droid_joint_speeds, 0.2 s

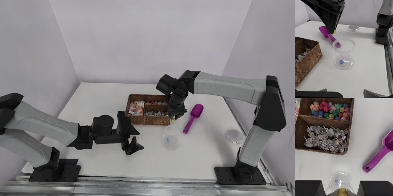R joints 58 100 89 -65 19 49, 206 -125 147, 39 1 -92, 10 -99 3, 15. L joints -73 79 26 34 0 0, 112 38 99, 28 -90 -33, -96 -29 -1, 73. Camera -250 2 678, 75 0 -66, 1 -100 1

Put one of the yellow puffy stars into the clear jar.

[0.11, -0.09, -0.27, 0.14, 0.03, 0.12, 0.83, 0.00, 0.00, 0.00, 0.00, 0.00, 0.00, 0.01]
